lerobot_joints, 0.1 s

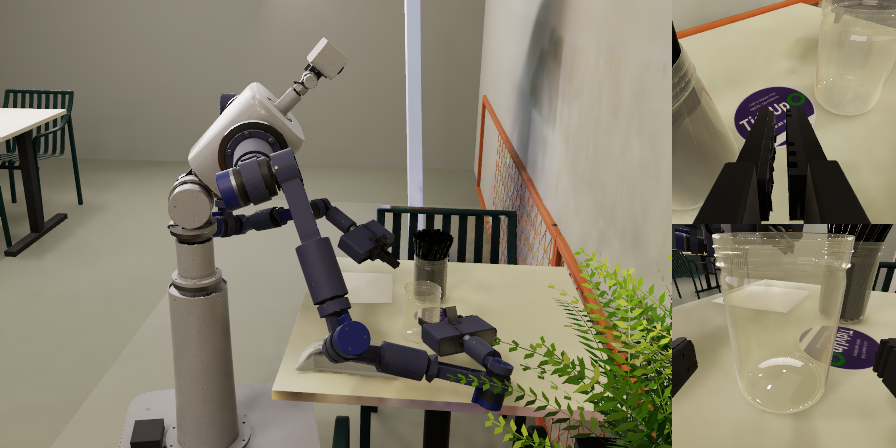R joints -26 57 73 -60 118 104 -108, 566 -295 88, -22 97 -9, 98 22 1, 81. L joints 49 101 -40 -105 10 43 6, 509 -34 128, 63 -68 -39, -75 -65 -7, 5. Base. Camera 124 -1829 912, 12 93 -34, 99 -12 0
{"right_j1.pos": -26.1, "right_j2.pos": 56.5, "right_j3.pos": 72.6, "right_j4.pos": -59.7, "right_j5.pos": 118.2, "right_j6.pos": 104.1, "right_j7.pos": -108.5, "right_grip.pos": 99, "left_j1.pos": 48.7, "left_j2.pos": 101.1, "left_j3.pos": -40.0, "left_j4.pos": -105.4, "left_j5.pos": 9.6, "left_j6.pos": 43.3, "left_j7.pos": 6.0, "left_grip.pos": 6, "forward.pos": 0.0, "left.pos": 0.0, "turn_left.pos": 0.0}

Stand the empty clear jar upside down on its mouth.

{"right_j1.pos": -25.9, "right_j2.pos": 56.6, "right_j3.pos": 72.4, "right_j4.pos": -60.0, "right_j5.pos": 117.8, "right_j6.pos": 104.1, "right_j7.pos": -108.3, "right_grip.pos": 99, "left_j1.pos": 48.5, "left_j2.pos": 101.3, "left_j3.pos": -39.6, "left_j4.pos": -103.5, "left_j5.pos": 9.3, "left_j6.pos": 41.7, "left_j7.pos": 6.0, "left_grip.pos": 4, "forward.pos": -0.1, "left.pos": 0.0, "turn_left.pos": 0.0}
